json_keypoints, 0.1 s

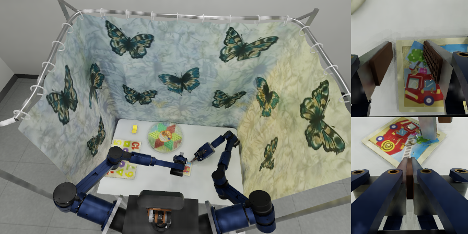R 408 -164 22, -38 67 -64, 87 49 0, 0. L 407 -73 28, 35 -2 -94, -18 -98 -4, 39. Camera -146 -44 1390, 57 2 -82, 6 -100 2
{"right": {"points": [453.5, -244.5, 98.3, 399.4, -169.0, 21.6, 416.8, -159.2, 21.6]}, "left": {"points": [364.5, -69.9, 140.4, 401.6, -101.7, 26.9, 412.2, -43.7, 29.5]}}

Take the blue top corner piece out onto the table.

{"right": {"points": [453.6, -244.5, 98.2, 399.3, -169.1, 21.6, 416.7, -159.2, 21.6]}, "left": {"points": [366.5, -71.8, 139.3, 403.6, -103.1, 25.8, 414.1, -46.1, 28.4]}}
